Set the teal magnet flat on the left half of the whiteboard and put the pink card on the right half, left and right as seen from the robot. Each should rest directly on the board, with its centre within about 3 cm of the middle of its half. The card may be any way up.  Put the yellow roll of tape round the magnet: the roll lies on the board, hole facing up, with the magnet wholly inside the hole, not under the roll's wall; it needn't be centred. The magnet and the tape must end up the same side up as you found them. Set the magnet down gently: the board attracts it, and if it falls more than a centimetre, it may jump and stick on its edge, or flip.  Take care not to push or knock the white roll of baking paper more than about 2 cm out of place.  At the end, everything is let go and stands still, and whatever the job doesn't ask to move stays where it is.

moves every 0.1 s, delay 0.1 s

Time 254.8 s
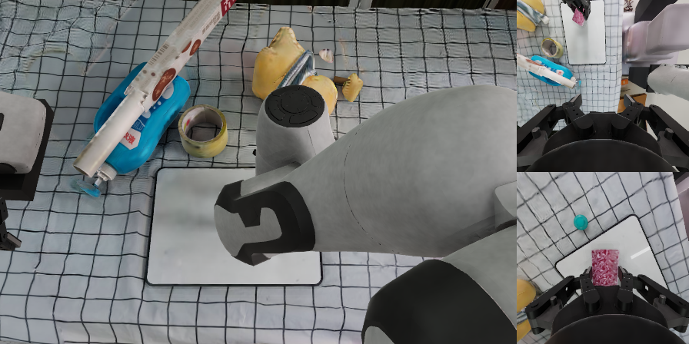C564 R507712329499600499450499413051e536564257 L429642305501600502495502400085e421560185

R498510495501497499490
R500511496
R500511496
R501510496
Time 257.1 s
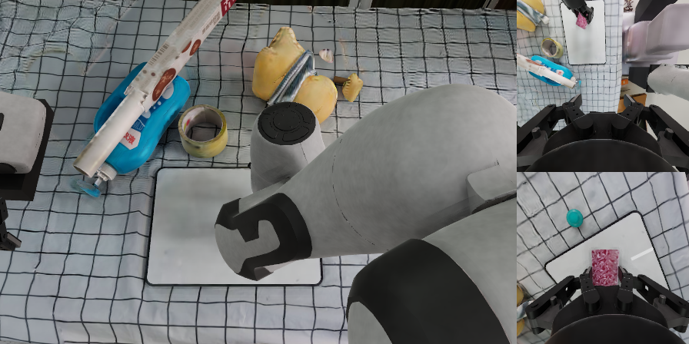C564 R506717328500600500452500412051e535567261 L429642305501600502495502400085e421560185

hold
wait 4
R499499500500499500523
R499499500500499500523
R499499500500500500523
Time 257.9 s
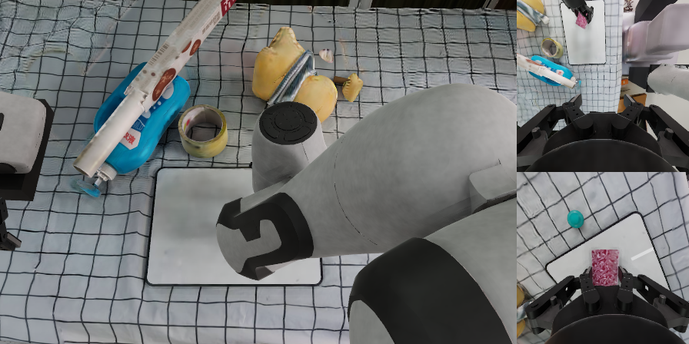C564 R507717328500600500452500412054e535567261 L429642305501600502495502400085e421560185

R499499500500500500517
R499499500499500500507
hold
hold
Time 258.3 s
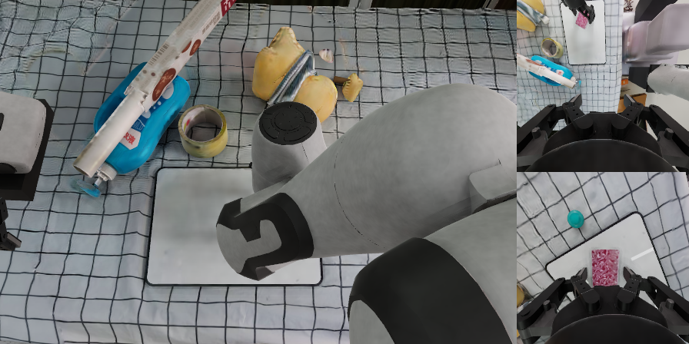C564 R507717328500600500453500412074e536566260 L429642305501600502495502400085e421560185

R499499499
R499499499
R498499499
R498499499
R498499499
R498496499
R498493498
R499486497
R499481496
R505467493499500500478
R511456491499500500478
R524455491499500500481
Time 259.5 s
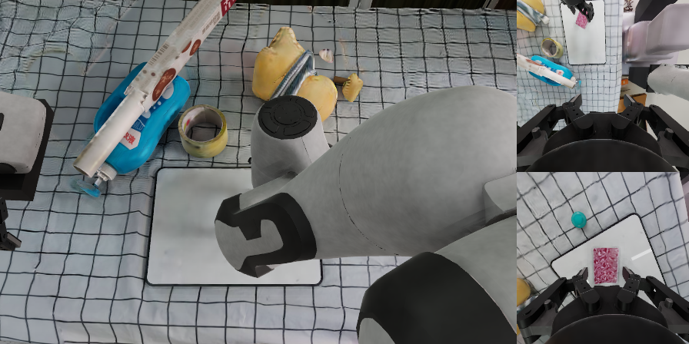C564 R507711328500600501452501412061e537563256 L429642305501600502495502400085e421560185

R534458491499499500491
R538466492
R542478493
R544487494498499501500
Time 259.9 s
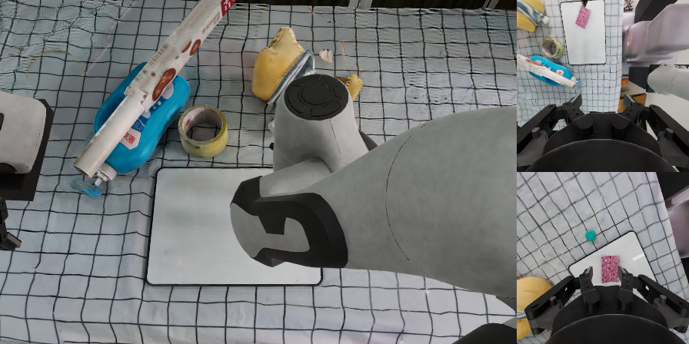C564 R516701328501600502452502412052e541559248 L429642305501600502495502400085e421560185

R543493496497499502500
R538502496497499502500
R530508497498498501500
R522511497498498501500
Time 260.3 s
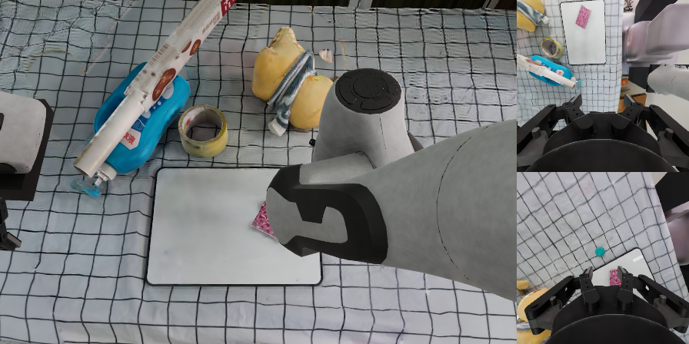C564 R529700328501600501451502413052e544557245 L429642305501600502495502400085e421560185

R515512499
R511512501
R508511503
R505512504
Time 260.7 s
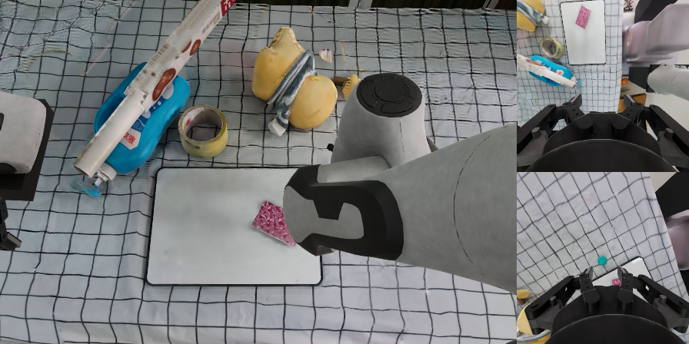C564 R534701326502600500451500413052e545557245 L429642305501600502495502400085e421560185

R502513504
R501515504
R500516504
R501515504
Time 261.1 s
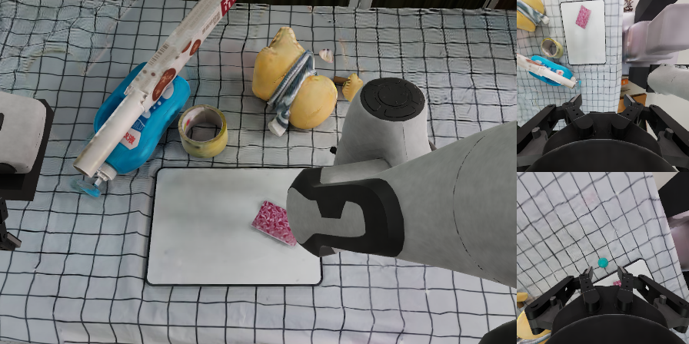C564 R535704326501600500451500413052e546558247 L429642305501600502495502400085e421560185

R501512504
R501509504
R501506505
R501505505
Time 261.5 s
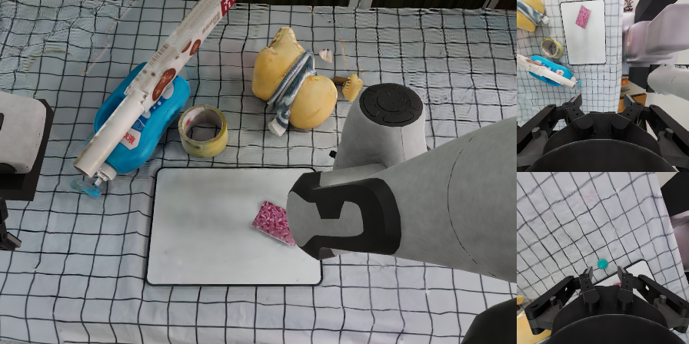C564 R535706326501600499451500413052e545559249 L429642305501600502495502400085e421560185

R500504504
R500504504
R499503504
R499503504
R499503504
R499503504
R499503504
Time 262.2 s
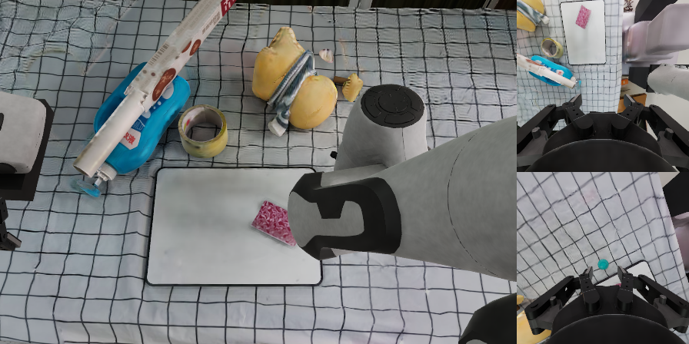C564 R536706326501600500452500412052e546559249 L429642305501600502495502400085e421560185

R499503504
R499502503
R498501503
R498500502
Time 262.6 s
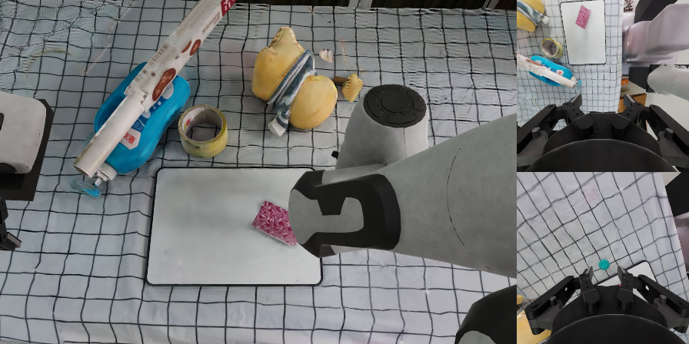C564 R536707327500600500453500412052e546559250 L429642305501600502495502400085e421560185

R498500501
R498500500
R498499500
R498499500
R498499500
R498499500
R498499500
R498499500
hold
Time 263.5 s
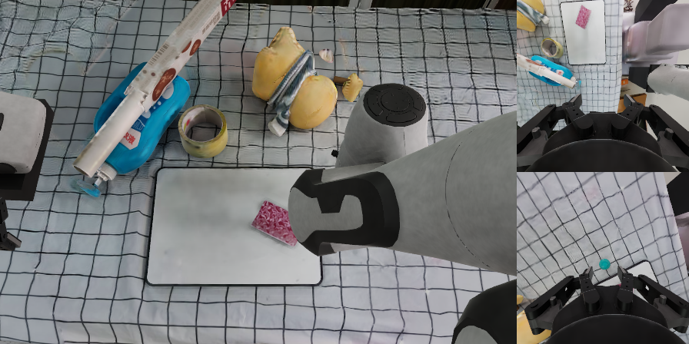C564 R536707327500600500453500412052e546560251 L429642305501600502495502400085e421560185

hold
hold
hold
hold
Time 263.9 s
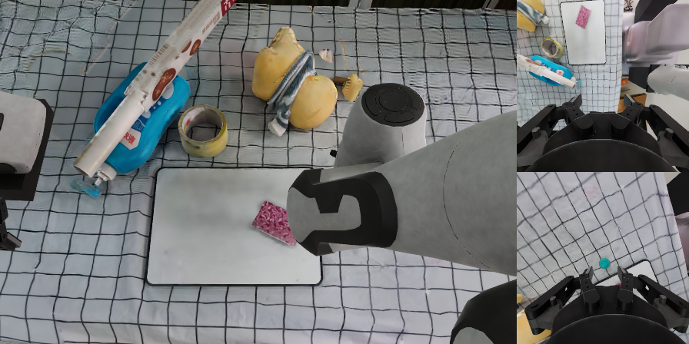C564 R535707327500600500453500412052e545560251 L429642305501600502495502400085e421560185

R500507499
R500514499
R500515499
R500518499
R500517500
R500516501
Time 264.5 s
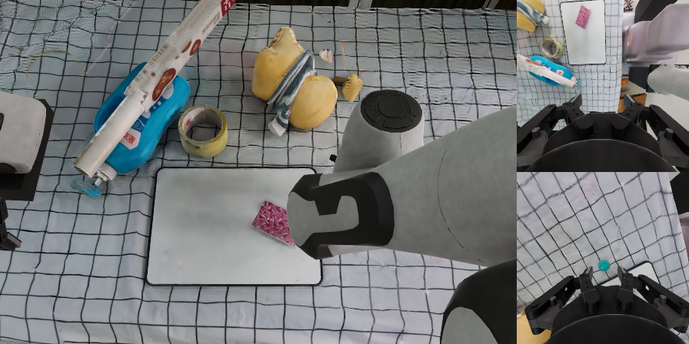C564 R535711327500600499453499412052e545561253 L429642305501600502495502400085e421560185

R500514502
R500513502
R500512502
R500511502
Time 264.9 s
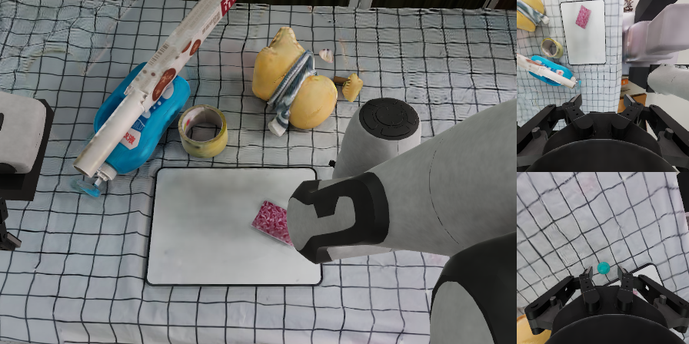C564 R536715327500600499453499412052e545563257 L429642305501600502495502400085e421560185

R500509502
R499507502
R499505502
R499503502
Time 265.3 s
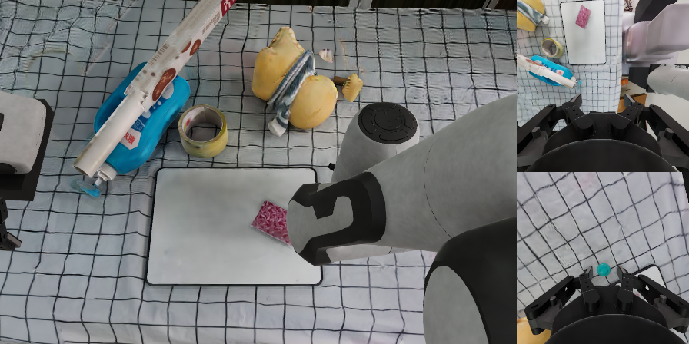C564 R536717327500600499452499412052e545564258 L429642305501600502495502400085e421560185

R500502502
R500502502
R500502502
R500502501
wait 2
R500501501500500500460
R501501501500500500460
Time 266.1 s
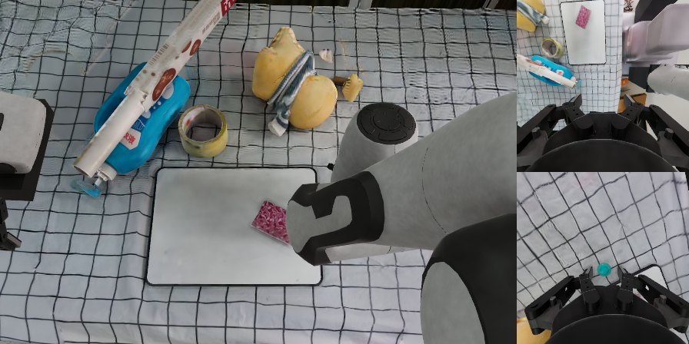C564 R535717327500600499453499412051e545564259 L429642305501600502495502400085e421560185

R501501501500500500460
R501501500500500500461
R501501500500500500471
R501501500500500500472
